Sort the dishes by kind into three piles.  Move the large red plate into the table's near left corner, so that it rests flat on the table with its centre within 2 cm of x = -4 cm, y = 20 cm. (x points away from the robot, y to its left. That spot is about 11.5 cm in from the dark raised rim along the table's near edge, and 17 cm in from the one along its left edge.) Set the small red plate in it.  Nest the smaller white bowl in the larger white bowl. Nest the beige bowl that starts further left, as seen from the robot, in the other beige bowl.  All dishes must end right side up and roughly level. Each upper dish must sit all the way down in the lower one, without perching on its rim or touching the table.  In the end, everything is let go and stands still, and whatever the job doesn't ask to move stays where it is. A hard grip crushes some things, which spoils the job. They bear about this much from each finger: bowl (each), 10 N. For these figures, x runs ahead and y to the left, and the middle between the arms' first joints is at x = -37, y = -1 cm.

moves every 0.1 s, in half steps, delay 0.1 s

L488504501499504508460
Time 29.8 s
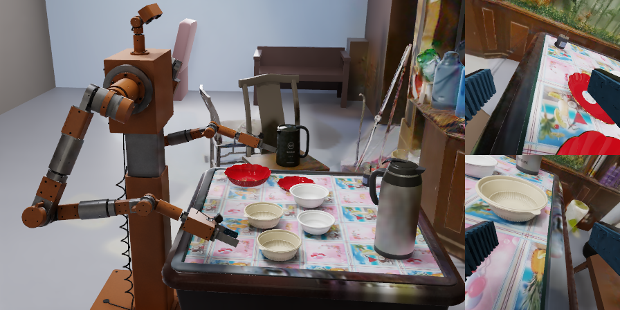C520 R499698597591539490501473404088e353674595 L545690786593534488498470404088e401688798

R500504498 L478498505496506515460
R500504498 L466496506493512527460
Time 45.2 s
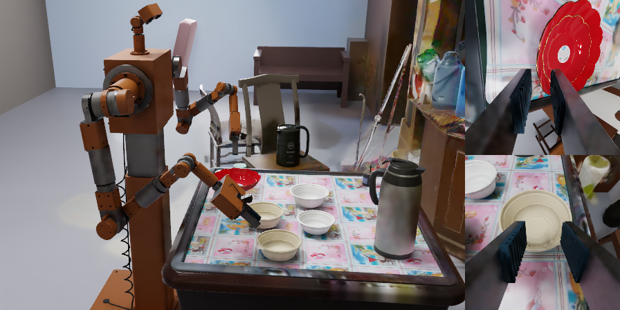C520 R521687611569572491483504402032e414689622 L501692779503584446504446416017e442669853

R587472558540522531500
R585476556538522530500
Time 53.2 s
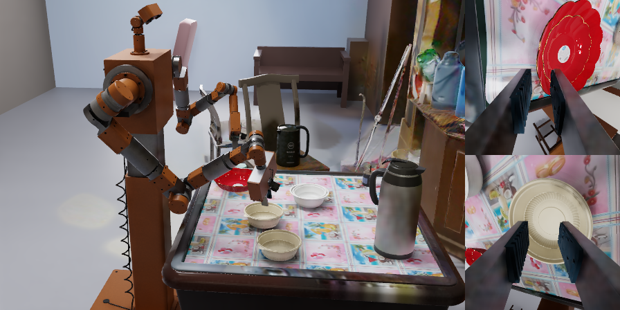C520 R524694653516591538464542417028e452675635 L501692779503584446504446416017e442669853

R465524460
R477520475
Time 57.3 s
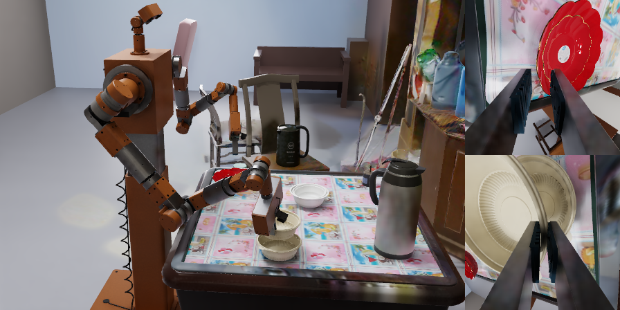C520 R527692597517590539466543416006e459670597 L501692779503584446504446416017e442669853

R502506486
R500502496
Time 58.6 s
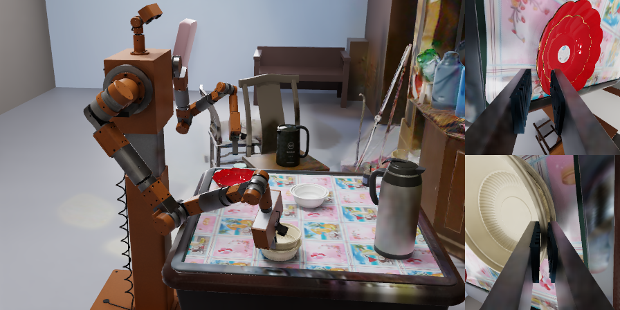C520 R527702594517591537466541415006e454673596 L501692779503584446504446416017e442669853

R500504500500500502522
R500500500500500500514
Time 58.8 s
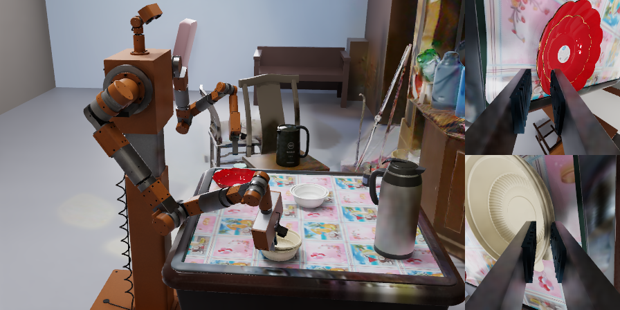C520 R527702595516591538465541416025e454673596 L501692779503584446504446416017e442669853

hold
hold
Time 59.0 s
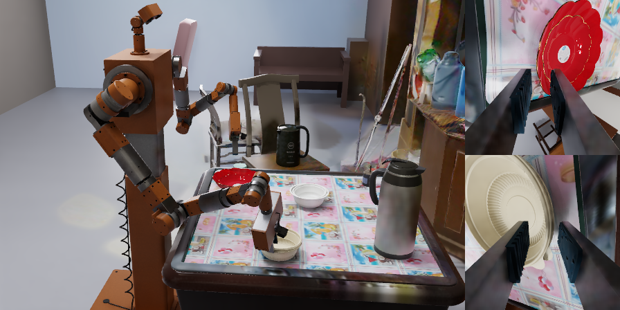C520 R527702595516591538465541416027e454673596 L501692779503584446504446416017e442669853

hold
R498484496
R495468491
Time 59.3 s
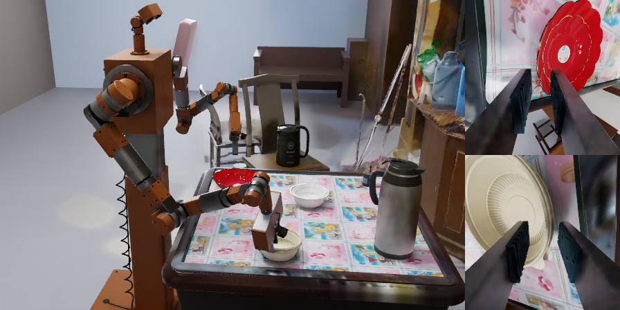C520 R526702595516591538466541415027e455673596 L501692779503584446504446416017e442669853

R490448471
R484436454
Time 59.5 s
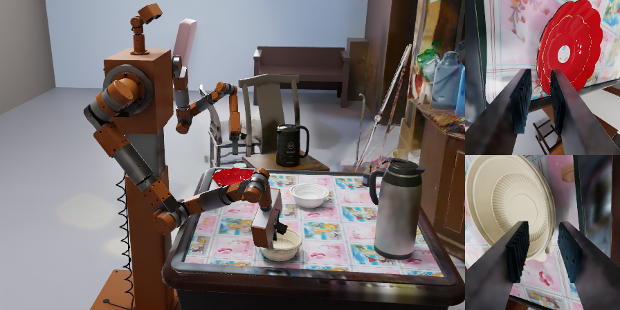C520 R525697593515591538466541415027e456671594 L501692779503584446504446416017e442669853

R482448448
R482464450
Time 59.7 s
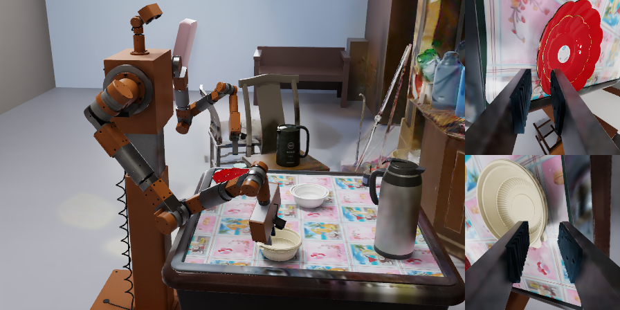C520 R523690587516591538466541415027e457669590 L501692779503584446504446416017e442669853

R485480461
R489490473
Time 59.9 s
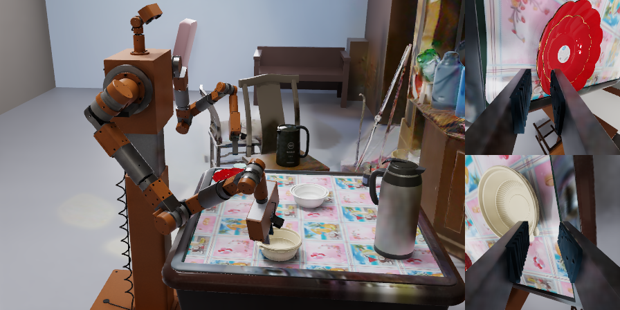C520 R522688583516591537466541415027e457668587 L501692779503584446504446416017e442669853

R494496487
R500500496
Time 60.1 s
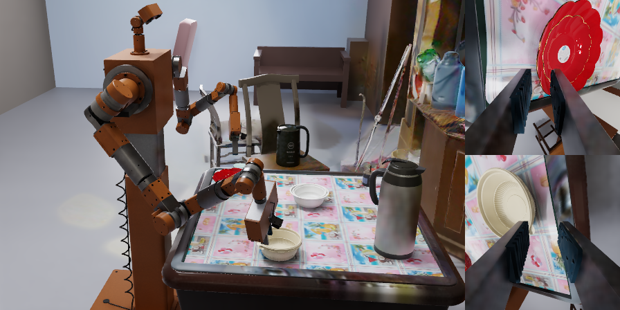C520 R521688581516591537466541415027e457668586 L501692779503584446504446416017e442669853

hold
hold
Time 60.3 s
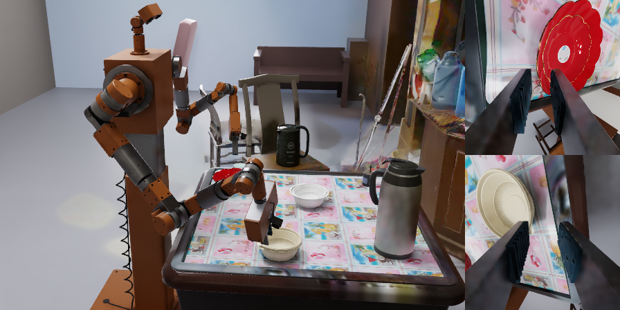C520 R521688581516591537466541415027e457668586 L501692779503584446504446416017e442669853

hold
hold
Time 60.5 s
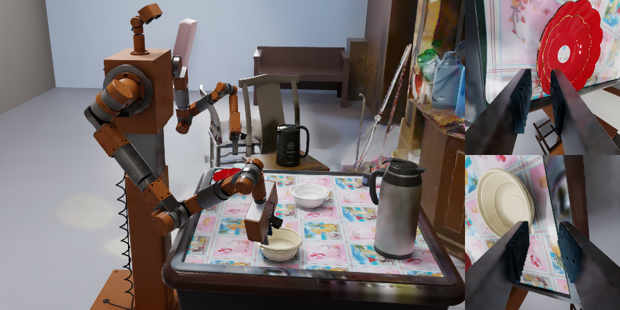C520 R521688581516591537466541415027e457668586 L501692779503584446504446416017e442669853

hold
hold
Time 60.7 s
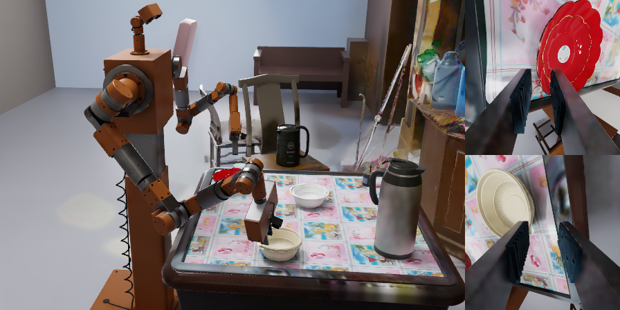C520 R521688581516591537466541415027e457668586 L501692779503584446504446416017e442669853

hold
hold
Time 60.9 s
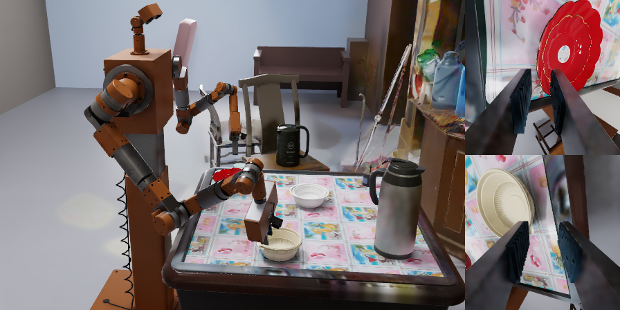C520 R521688581516591537466541415027e457668586 L501692779503584446504446416017e442669853

hold
hold
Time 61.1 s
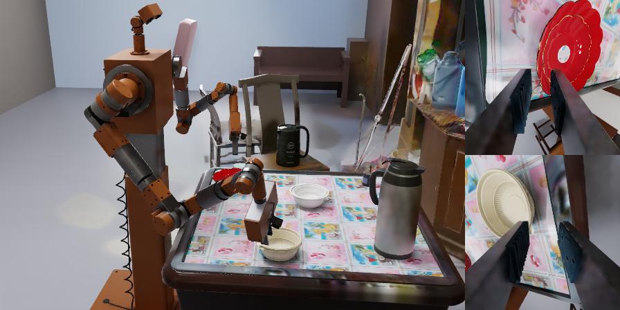C520 R521688581516591537466541415027e457668586 L501692779503584446504446416017e442669853

hold
hold
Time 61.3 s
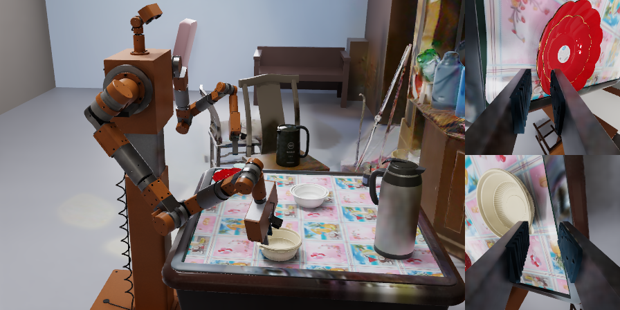C520 R521688581516591537466541415027e457668586 L501692779503584446504446416017e442669853

done
